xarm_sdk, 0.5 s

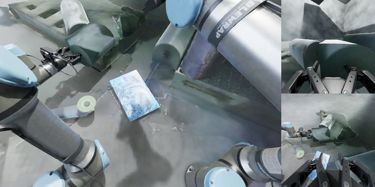R 581 -51 489, 44 49 -75, 74 -67 0, 58. L 677 356 208, 86 -50 -11, -50 -86 0, 88. Camera 72 2 745, 49 -3 -87, -2 -100 2
right.set_servo_cartesian([580.8, -50.9, 489.4, -179.8, -41.5, 47.6])
right.set_gripper_position(564)
left.set_servo_cartesian([676.8, 355.9, 208.2, -178.6, -83.7, -31.6])
left.set_gripper_position(850)

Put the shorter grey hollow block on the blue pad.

right.set_servo_cartesian([580.8, -50.8, 489.1, -179.7, -41.5, 47.5])
left.set_servo_cartesian([682.7, 364.3, 206.9, -185.4, -83.4, -26.2])
left.set_gripper_position(846)
